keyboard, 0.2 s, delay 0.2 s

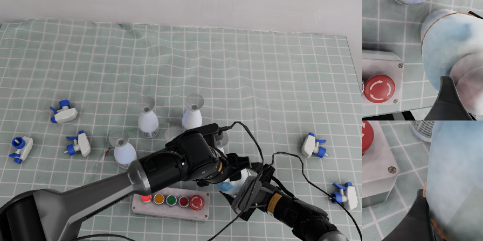R 153 771 221, -62 52 58, 50 -31 81, 76. L 111 669 204, 37 92 14, 92 -38 8, 40. Camera 861, 3 90 44, 100 -3 0

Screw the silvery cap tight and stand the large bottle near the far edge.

R> x11 L> i5 e13 j2 x4
